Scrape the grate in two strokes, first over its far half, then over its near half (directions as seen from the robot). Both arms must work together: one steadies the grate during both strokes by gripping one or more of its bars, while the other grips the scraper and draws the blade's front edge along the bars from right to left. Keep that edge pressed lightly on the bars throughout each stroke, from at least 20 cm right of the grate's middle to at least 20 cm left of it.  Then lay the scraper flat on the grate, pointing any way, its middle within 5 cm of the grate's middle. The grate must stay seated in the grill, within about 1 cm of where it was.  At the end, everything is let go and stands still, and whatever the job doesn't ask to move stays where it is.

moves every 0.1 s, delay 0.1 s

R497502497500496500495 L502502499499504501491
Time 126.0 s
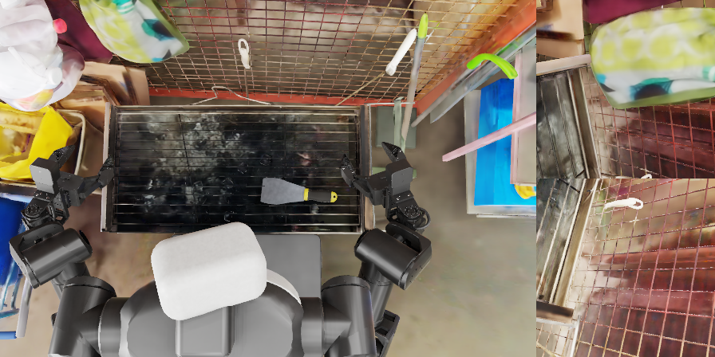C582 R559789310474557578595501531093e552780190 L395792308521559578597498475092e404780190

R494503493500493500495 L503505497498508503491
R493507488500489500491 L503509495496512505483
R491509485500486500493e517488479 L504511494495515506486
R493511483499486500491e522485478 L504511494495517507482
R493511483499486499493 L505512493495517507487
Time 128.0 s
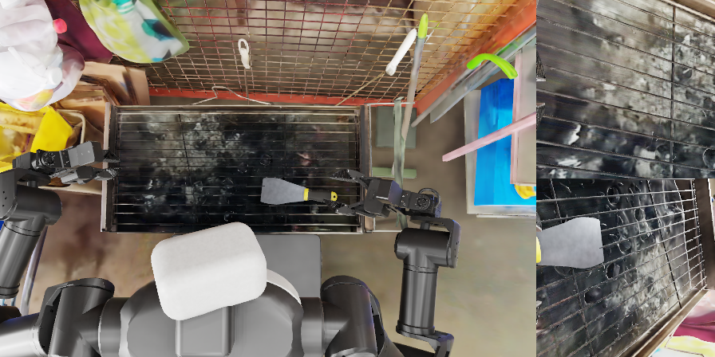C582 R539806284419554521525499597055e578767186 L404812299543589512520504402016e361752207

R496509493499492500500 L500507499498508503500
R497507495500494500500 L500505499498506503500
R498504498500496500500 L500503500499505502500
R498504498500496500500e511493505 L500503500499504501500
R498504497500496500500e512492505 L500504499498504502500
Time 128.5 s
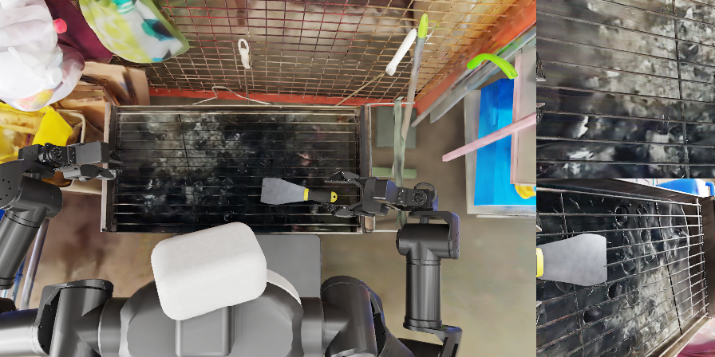C582 R537808282417554513515499599055e583765189 L405815298541591506509502400016e359750212

R499506495499496500500 L500503499498505502500
R498506496500496500500 L500503500499505502500
R498503498500496500500 L500503500499503502500
Re507495504
Re506495502
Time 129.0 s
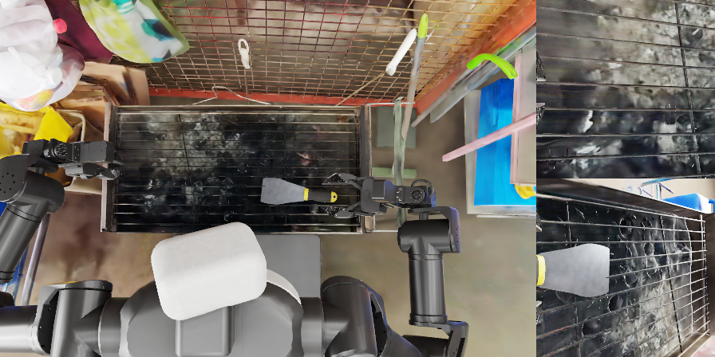C582 R537810281416554508509499600055e586763191 L405816298538592501502500400016e358749214

hold
hold
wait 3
R498507501 L501506502
R497514502500501501500 L503512504
R495518502 L506516505500501499500
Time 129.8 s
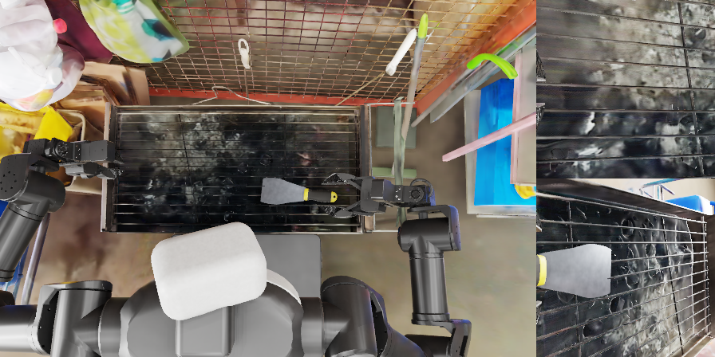C582 R536813281416554508509500600055e586763192 L405818299537593501502500400016e359750215

R495518502 L507516504
R496511502 L504510503
R497509502 L505509501
R496510502 L505509502
R496510502 L505509500
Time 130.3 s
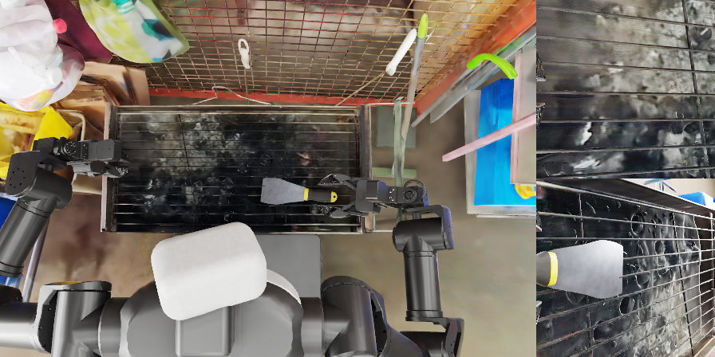C582 R534820281416554508509500600055e585765193 L407824300538593500502500400016e361753217

R497507502 L504507501
R498505502 L503505501
R498504501 L503504501
R498504501 L503504501
R497505502 L504505500
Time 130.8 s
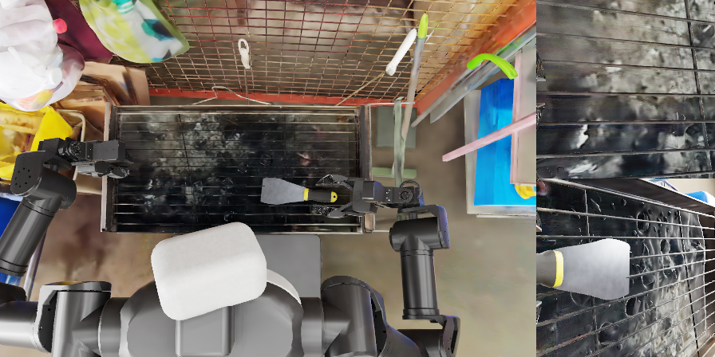C582 R533823281416554508509500600055e583766194 L408827300538593500502500400016e362754217

R497505502 L504505500
R498504501 L503504500
R499502501500501501460 L502502500501501500484
R499500501500501500460 L501500501501501500484
R499499502501500500460 L501500500500500500491
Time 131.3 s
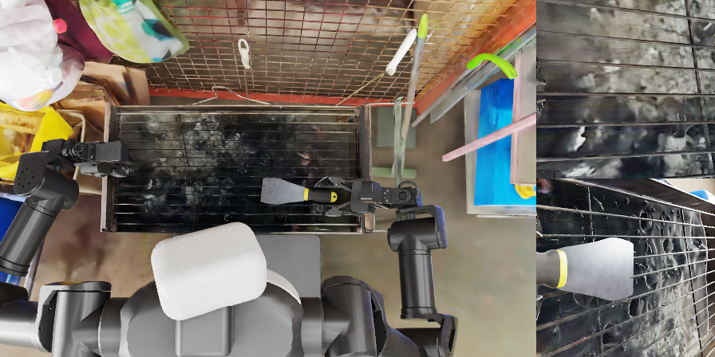C582 R533825281416554508510500599031e583767194 L409828300538593501501500400003e363755217

R500499501501500500470
R500499501500500500470
R500499501500500500470
hold
hold
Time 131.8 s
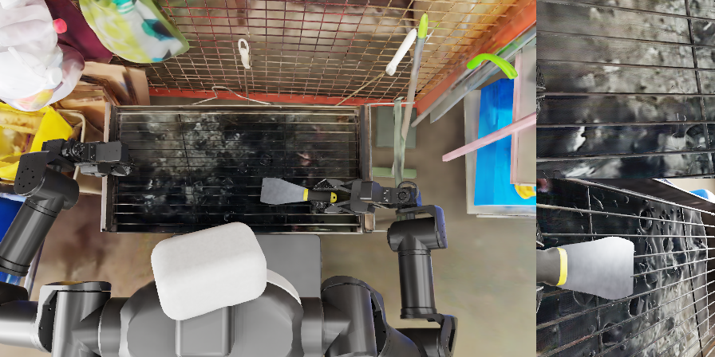C582 R533825281416554508510500600031e584766194 L409828300538593501501500400003e363755218

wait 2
R500489500500500499490
R500478500499500498490
R509479507499500494490
R518485514499501491490
R521486518499501490490
R520485519498500490490
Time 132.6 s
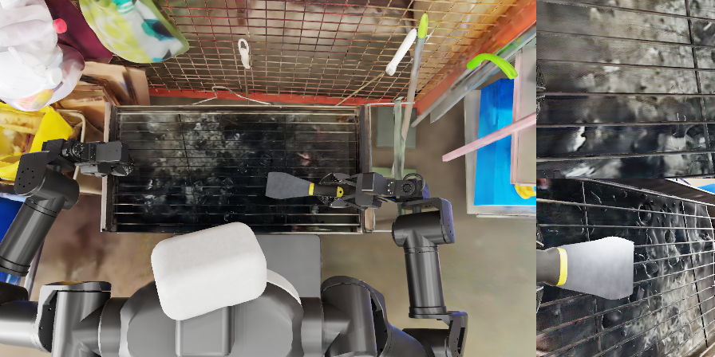C582 R538817286423563508512502599031e588763196 L409828300538593501501500400003e363755218

R520485520498500490490
R519486520499501490490
R518487519499501491490
R518486519498500491490
R518486520498500490490e518481524
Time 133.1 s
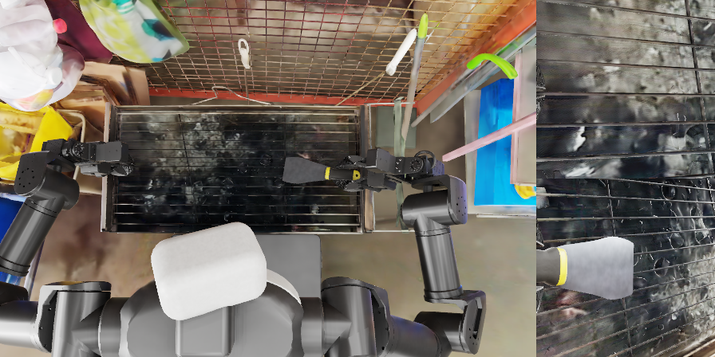C582 R548810296435576507514503599031e595757206 L409828300538593501501500400003e363755218

R517487520499500490490e518479524
R517488519499500490490
R517488520498501490490
R517488520498501490490
R517488520498501491490
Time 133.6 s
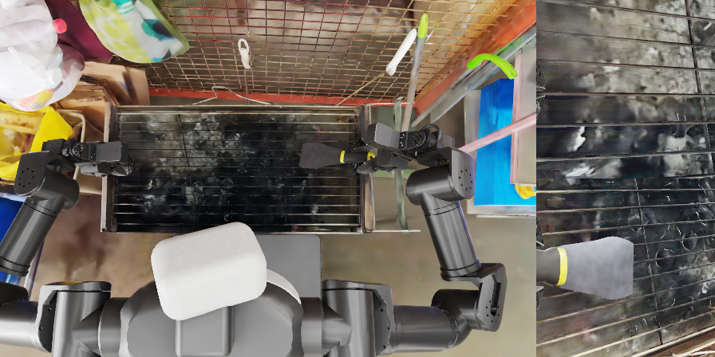C582 R557803306450586505516503599031e602749219 L409828300538593501501500400003e363755218

R516489520498501491490e508478527
R515490520498501491490e507479526
R511493513499500494490
R508502509500500497490
R509509507
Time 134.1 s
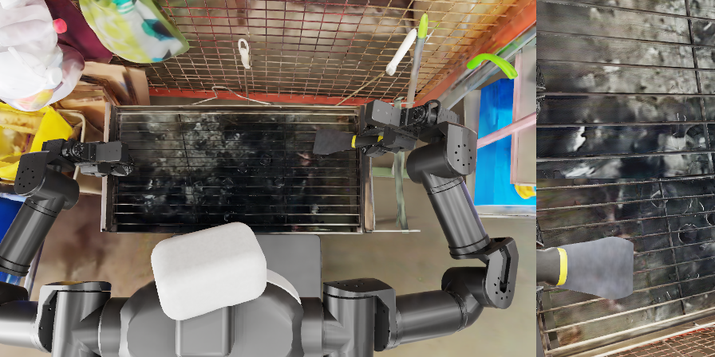C582 R563800314460592504517503599031e604742229 L409828300538593501501500400003e363755218

R508510506
R507509505499501499490e501495505
R504505503e503492504
R503504501
R502506500
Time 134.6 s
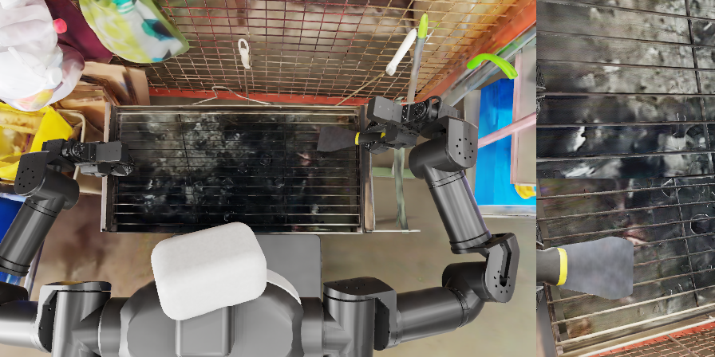C582 R565803316461592503517504598031e604741231 L409828300538593501501500400003e363755218

R502507500
R501508499
R501508499
R501508499
R501506500
